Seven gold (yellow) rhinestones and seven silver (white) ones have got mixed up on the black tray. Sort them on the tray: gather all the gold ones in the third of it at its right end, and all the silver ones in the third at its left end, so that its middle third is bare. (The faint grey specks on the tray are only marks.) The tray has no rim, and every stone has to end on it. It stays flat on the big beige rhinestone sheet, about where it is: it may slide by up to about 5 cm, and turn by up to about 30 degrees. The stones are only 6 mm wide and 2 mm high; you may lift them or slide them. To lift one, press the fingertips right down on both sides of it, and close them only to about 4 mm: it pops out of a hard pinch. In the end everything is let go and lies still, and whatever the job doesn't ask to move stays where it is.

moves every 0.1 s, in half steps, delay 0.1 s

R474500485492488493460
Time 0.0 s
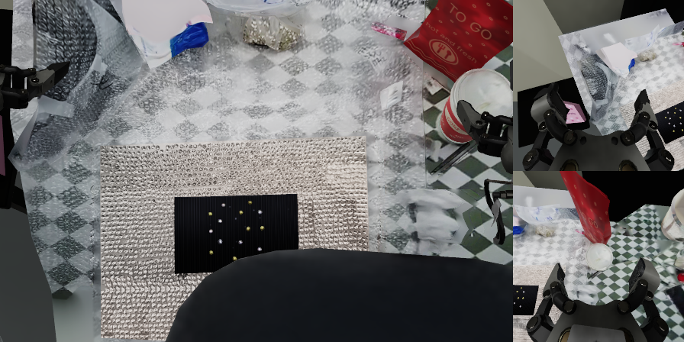C578 R579706319496558581600499505121e579701195 L429699332526557578594503466121e435696215

R446502469487476486460
R456496479492480490460
R458500478492482490460
R446502469487476486460
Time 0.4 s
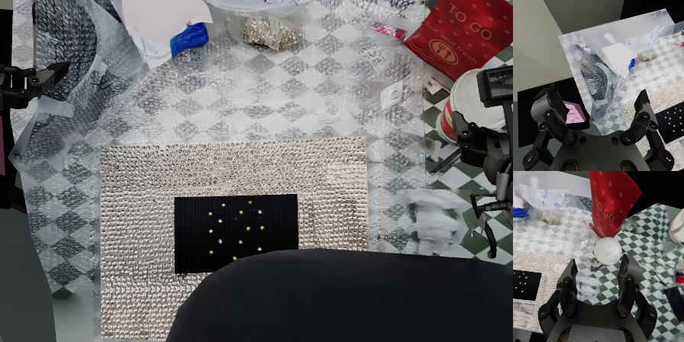C578 R570707314490565575598493519063e581700196 L429699332526557578594503466121e435696215

R456498477490480492460
R456498479492480492467e534494517
R447504471487476486480e542492524
R460502478491480488492
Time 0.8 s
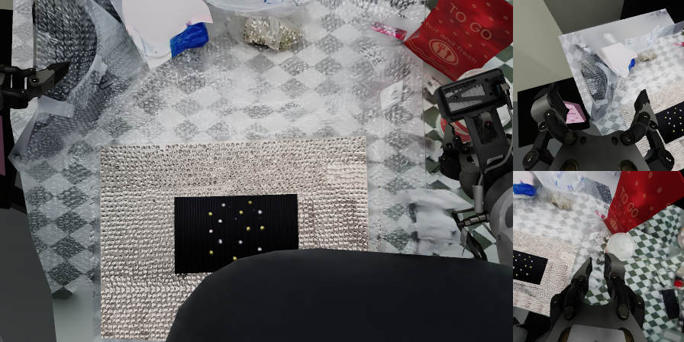C578 R561708309485572568594489533018e584700198 L429699332526557578594503466121e435696215

R459500480492480490500
R446508469487474486500
R456502479492480492500e542486532
R458504478492482490500e611452560
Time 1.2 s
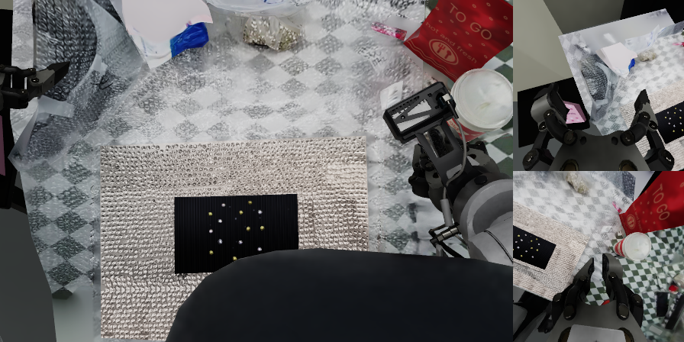C578 R551709303480578559587486548014e590698204 L429699332526557578594503466121e435696215

R452510469486476483500
R473510479492478483500
R476510483492480483500
R453516471486476485500e553428595
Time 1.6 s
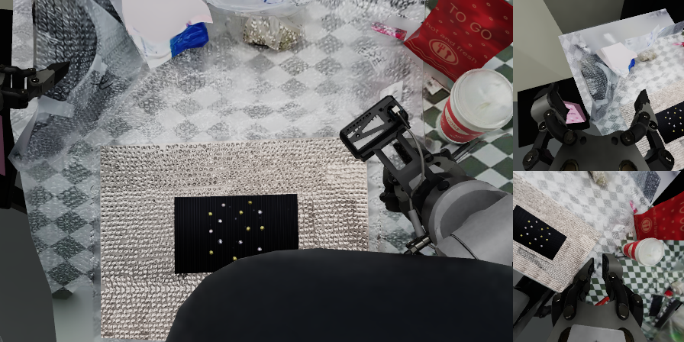C578 R541711297478585549577485562014e609687218 L429699332526557578594503466121e435696215

R469508482491480488500
R475510487493480485500
R453518473488476484500e504444585
R463512481492482490500
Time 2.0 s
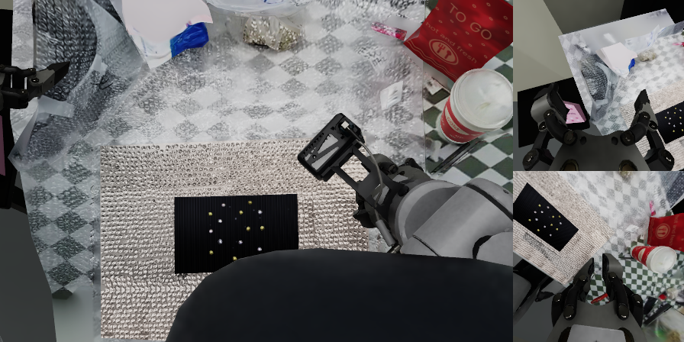C578 R534714292479590539567484573014e613678231 L429699332526557578594503466121e435696215

R466512487494480489500
R453524473487474486500
R460518478490480490500e481458563
R464518485492482490500e472466557
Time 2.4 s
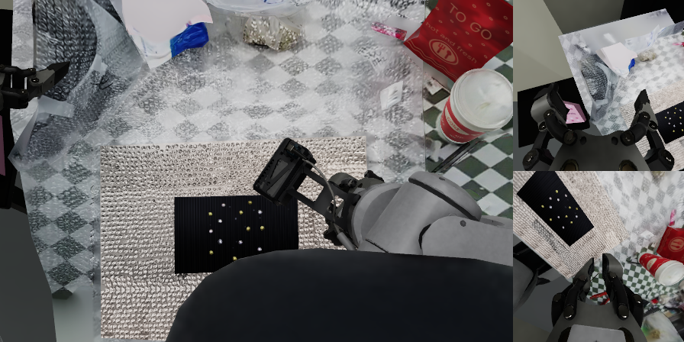C578 R525718286481594528554486583014e610671243 L429699332526557578594503466121e435696215

R456526479488476484500
R463520481492480490500
R463524481492480490500
R458538474487476486500e447478548
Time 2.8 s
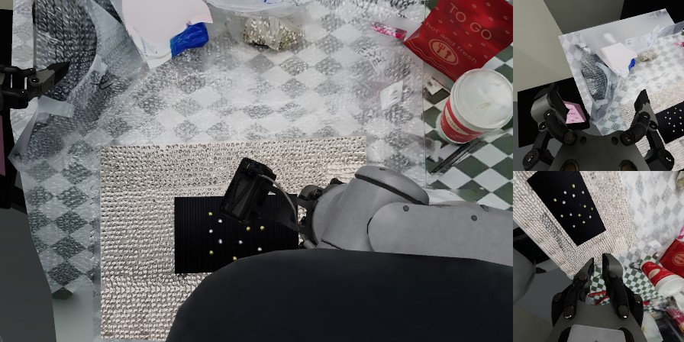C578 R518723282485597519541488591014e603667253 L429699332526557578594503466121e435696215

R465528481490482490500e458472544
R473526489492482490500
R473532488492480490500
R469534482490482490500
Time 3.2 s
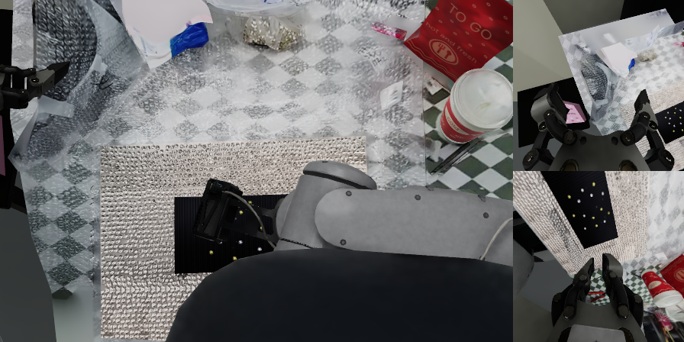C578 R512729279491599510527493596014e595663260 L429699332526557578594503466121e435696215

R481520488492490493500e471470529
R486518491495490495500e476460530
R492516502499490494500
R491518496497490495500
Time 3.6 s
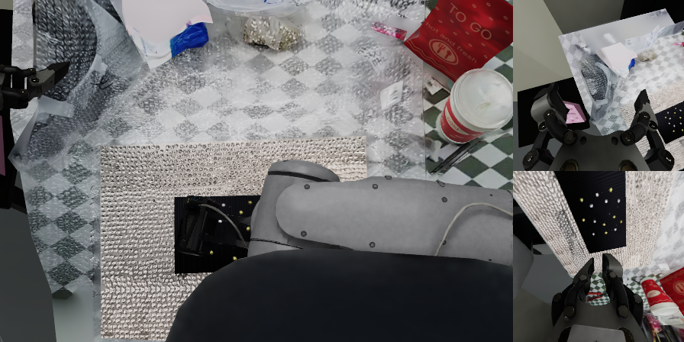C578 R508734276494600504518498598014e588660265 L429699332526557578594503466121e435696215

R490516494495492495500e475474518
R492514493495494495500e476466522
R497510503501494496500
R494510499499494496500
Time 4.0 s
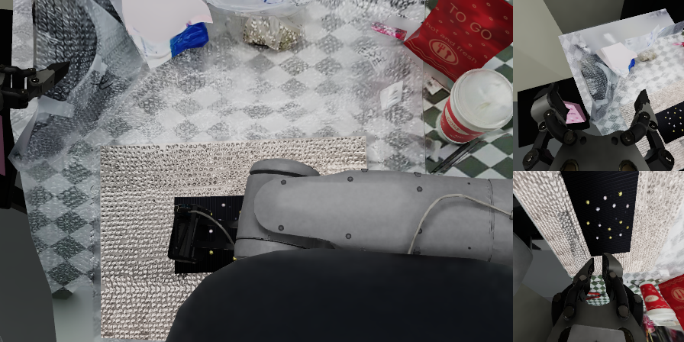C578 R506737274497600500513500599014e584656267 L429699332526557578594503466121e435696215

R493512495497494497500e477474515
R493512495497496497500e477466517
R501504506
R501500504
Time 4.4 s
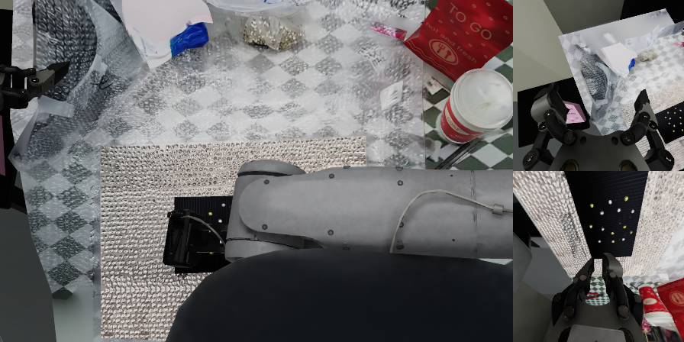C578 R505739274499600499510501600014e580652270 L429699332526557578594503466121e435696215

hold
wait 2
R498518500
R496532501
R497536497
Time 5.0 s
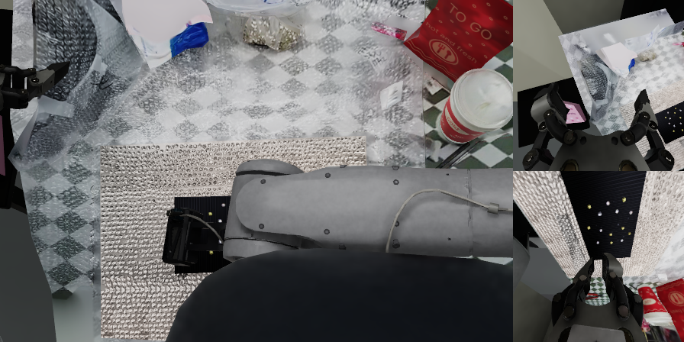C578 R504741274499600499510501599014e579652270 L429699332526557578594503466121e435696215

R497522497e487490505
R497516497e487484507
R499514504
R498516502
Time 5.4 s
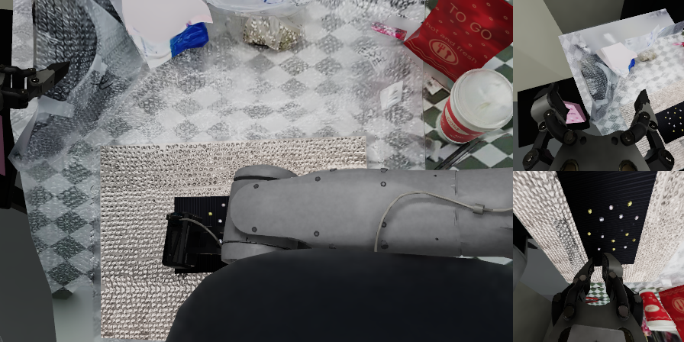C578 R504745274499600499510501600014e577652270 L429699332526557578594503466121e435696215

R498516500
R500516498
R500516498e492494502
R498516498e490494502
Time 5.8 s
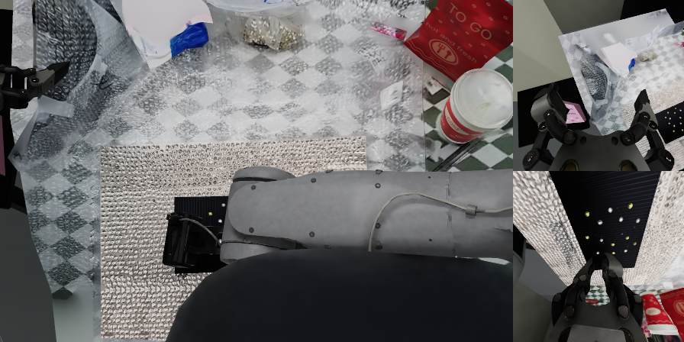C578 R503748274499600499510501599014e576653270 L429699332526557578594503466121e435696215

R500508502
hold
hold
hold
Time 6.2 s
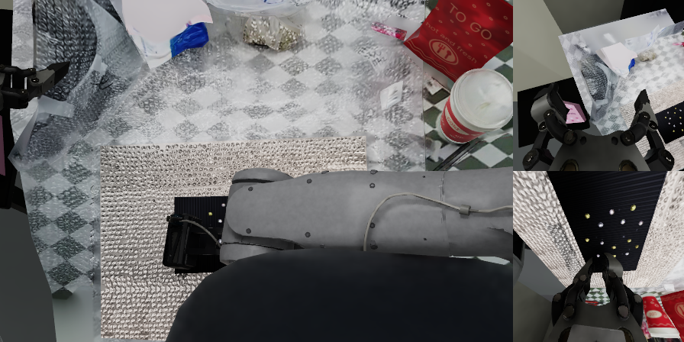C578 R503750274499600499510501600014e574652270 L429699332526557578594503466121e435696215

hold
R500506500
R500512500
R500516498
R500514498
R500508498500498500493
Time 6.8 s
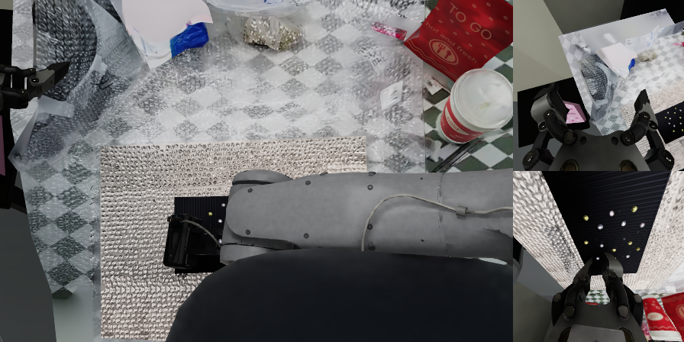C578 R503752274499600499510501599013e574653270 L429699332526557578594503466121e435696215

R500506498500498500493
R501506496
R503506495
R503506495
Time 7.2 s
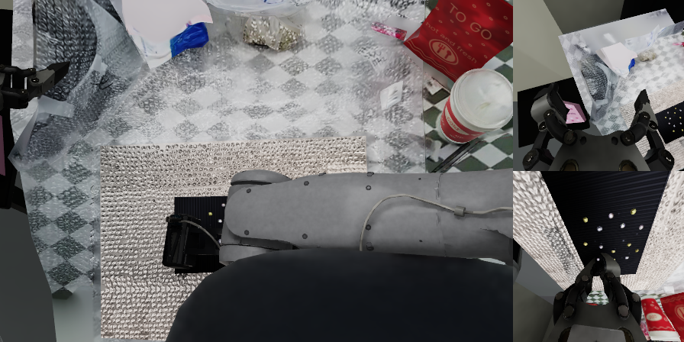C578 R503752274499600500509500600005e574653270 L429699332526557578594503466121e435696215

R503506495
R503492495
R503478495
R502480500
R499490504
hold
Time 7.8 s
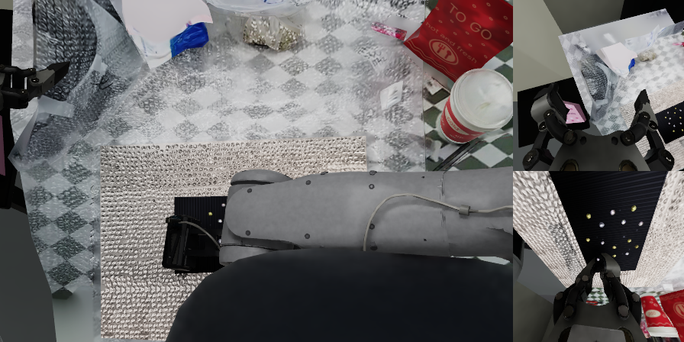C578 R503749274500600499509501600004e574652270 L429699332526557578594503466121e435696215

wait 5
R488500501
R473498500
R449498501
R433500502
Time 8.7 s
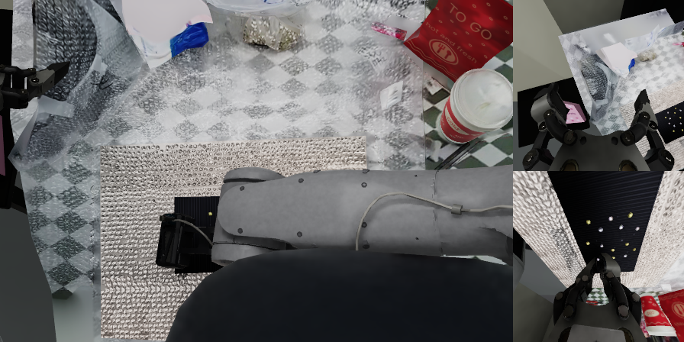C578 R499749274500600499509501600004e570653270 L429699332526557578594503466121e435696215

R427504502
R433506500
R453506498
R465508497
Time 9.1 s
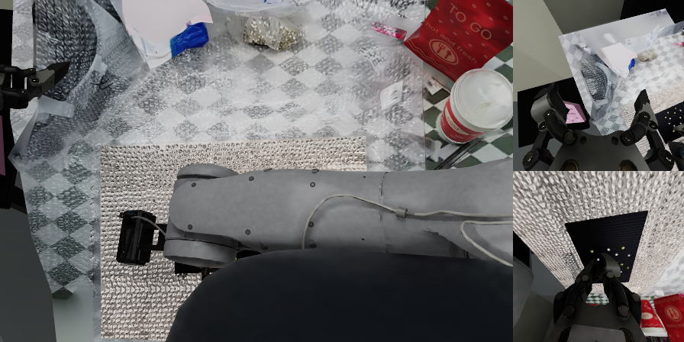C578 R486750275499600499509501600004e559655269 L429699332526557578594503466121e435696215

R469512499
R479510498
R491510498
R500510498
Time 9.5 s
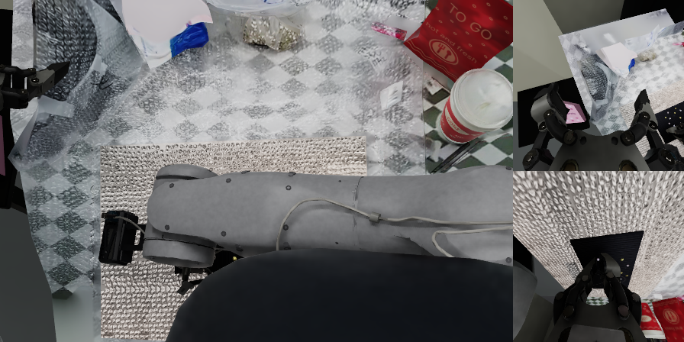C578 R483751275499600499509501600004e555656268 L429699332526557578594503466121e435696215

R500508500500500500509
R500504500500500500509
R502494500500500500507
R503488497
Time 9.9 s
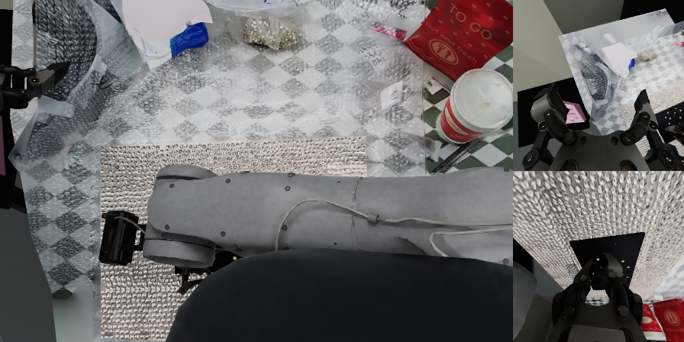C578 R483751275499600499509501600013e555656268 L429699332526557578594503466121e435696215

R505490495
R509496494
R510498492
R513498493
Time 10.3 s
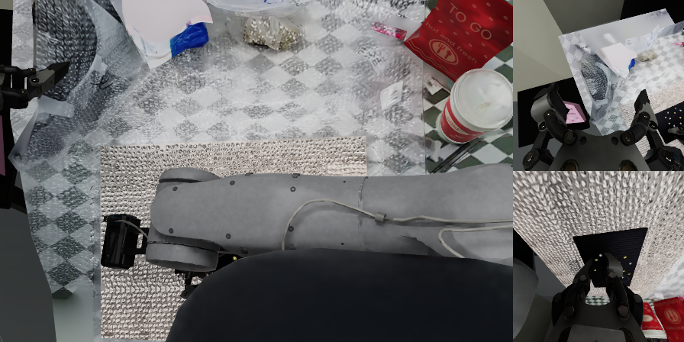C578 R484750273499600499509501600013e557655269 L429699332526557578594503466121e435696215

R513500493
R509500496
R506502499
hold
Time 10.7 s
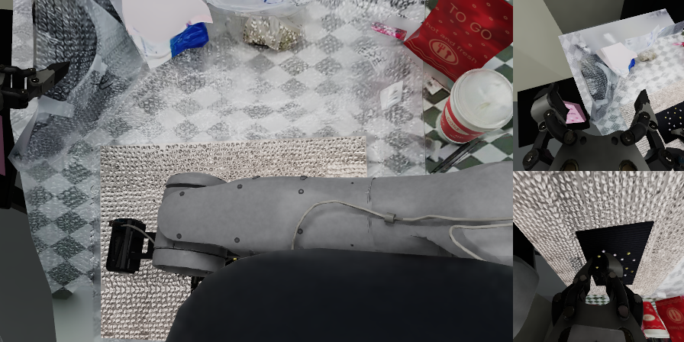C578 R485750272499600498509502600013e558655269 L429699332526557578594503466121e435696215

Re498492502
Re498492502
hold
hold
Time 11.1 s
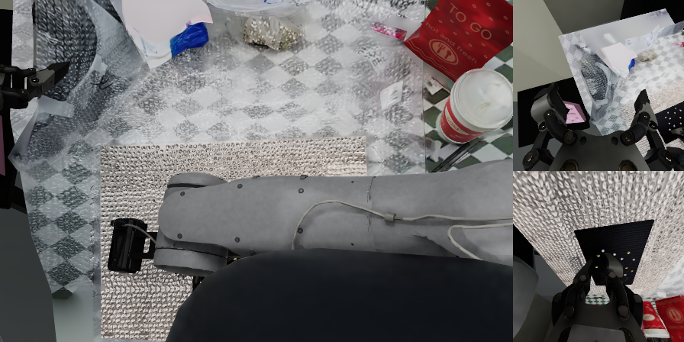C578 R486750272499600499509501600013e558654269 L429699332526557578594503466121e435696215

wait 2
R500506498
R500512498
R500516500
R500514502
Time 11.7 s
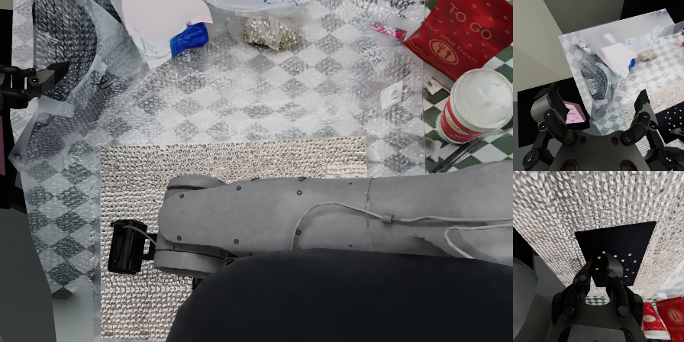C578 R486751272499600499509501600013e558655269 L429699332526557578594503466121e435696215

R500508500500500500493
R500506500500500500493
R502506500
R503506495
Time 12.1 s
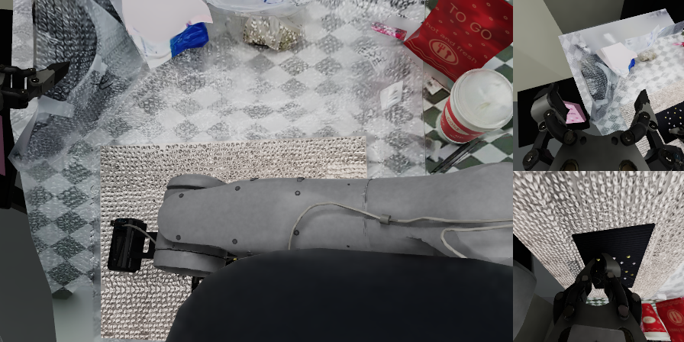C578 R485752273499600499509501600005e557655269 L429699332526557578594503466121e435696215

R503506495
R503504497
R503492497
R503478497
R500480500
R499490504
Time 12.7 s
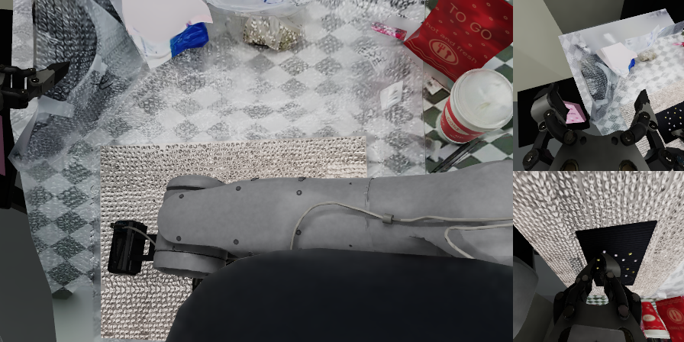C578 R485749272499600499509501600005e558654269 L429699332526557578594503466121e435696215

hold
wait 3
R512498499
R526498498
R549500502
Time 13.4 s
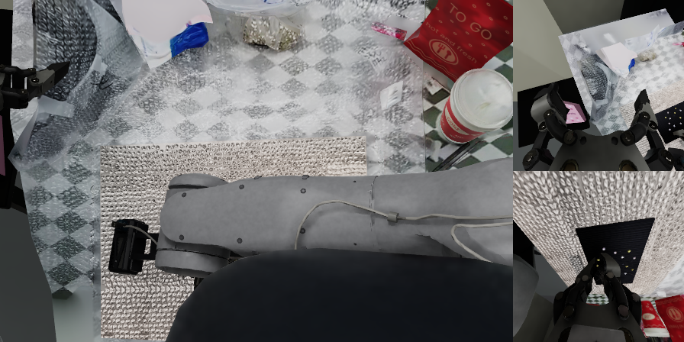C578 R487749272499600499509501600005e560654270 L429699332526557578594503466121e435696215

R568502504
R577506504
R576508502
R560510501
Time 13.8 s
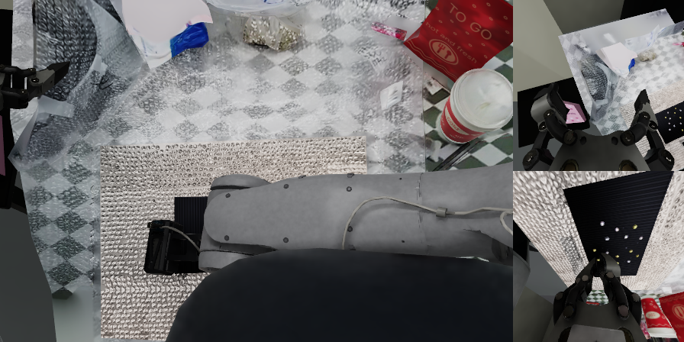C578 R501749272499600499509501600005e571652271 L429699332526557578594503466121e435696215

R545514500
R523514501
R510512500
R502506500500500500509
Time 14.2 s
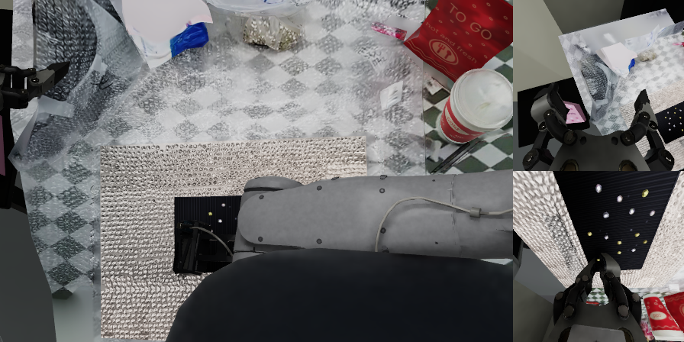C578 R506751272499600499509501600005e577651270 L429699332526557578594503466121e435696215

R502504500500500500509
R500496500500500500506
R498488500
R481488508
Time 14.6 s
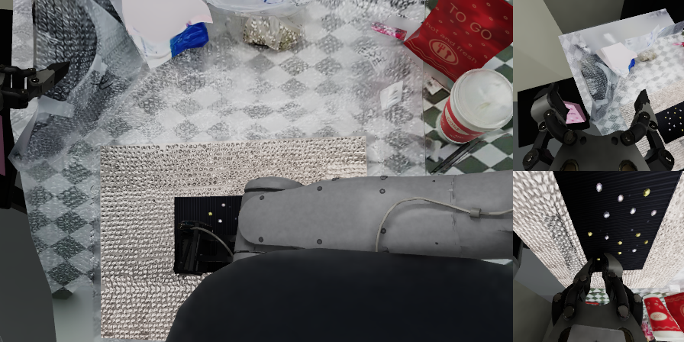C578 R506751272499600499509501600013e576651270 L429699332526557578594503466121e435696215

R470494515
R468498513
R480500504
R482500504
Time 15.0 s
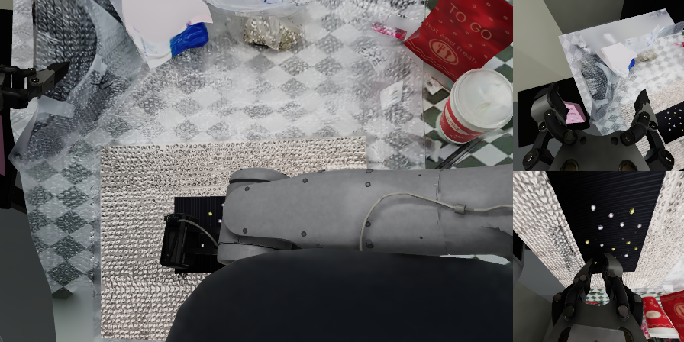C578 R502750274499600499510501600013e573651271 L429699332526557578594503466121e435696215

R482500504
R483500506
R484500503
R487500505
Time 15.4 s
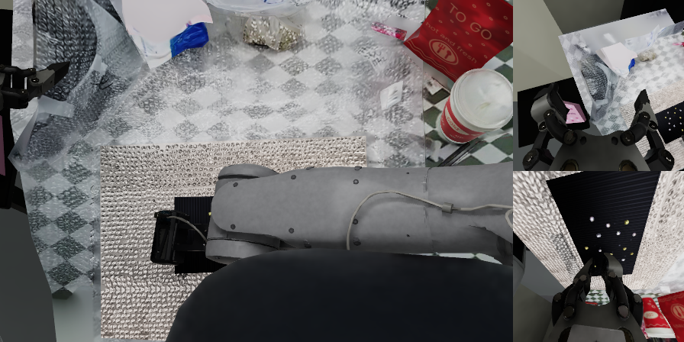C578 R499750275499600499510501600013e570652271 L429699332526557578594503466121e435696215

R484500503
R486502503
R490502500
hold
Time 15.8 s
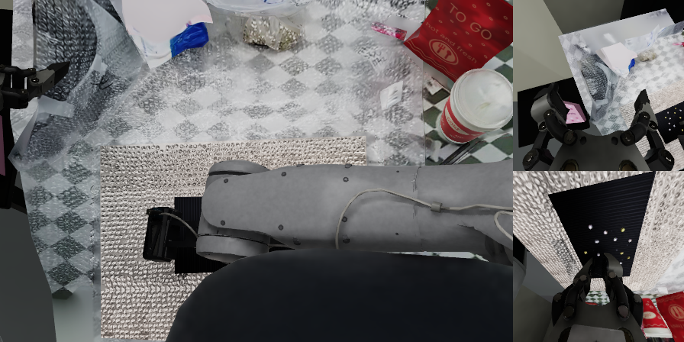C578 R496750276499600499510501600013e568652271 L429699332526557578594503466121e435696215

hold
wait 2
R500506500
R500512500
R502514500
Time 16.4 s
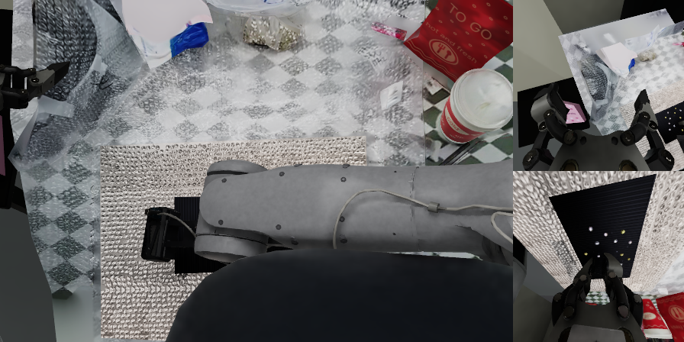C578 R496751276499600499510501600013e568653271 L429699332526557578594503466121e435696215

R502516500
R502510500500498500493
R502506500500498500493
R503506497
